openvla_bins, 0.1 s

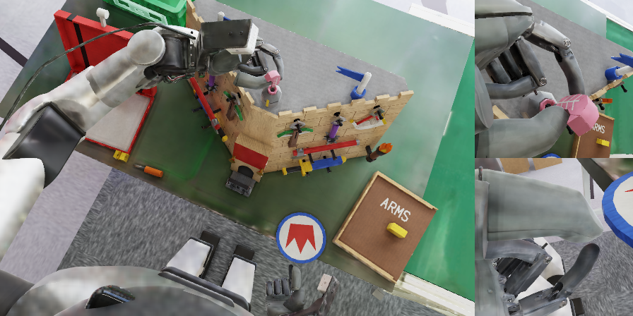R 142 288 935, -26 -96 12, -3 13 99, 21, tips 97 98 121, 79 146 118, 44 105 59, 26 112 67, 5 111 69. L 64 -139 640, 61 79 7, -76 60 -23, 13, tips 46 -116 132, 37 -148 129, 12 -108 69, -7 -113 76, -29 -111 74. Camera 974, 0 -24 -97

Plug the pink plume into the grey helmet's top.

128 128 128 128 128 128 50 128 128 128 128 128 128 128 128 128 128 128 128 128 128 128 128 128 129 128 128 128 0 128 128 128 128 128 128 128 128 128 128 128 128 128 128 128
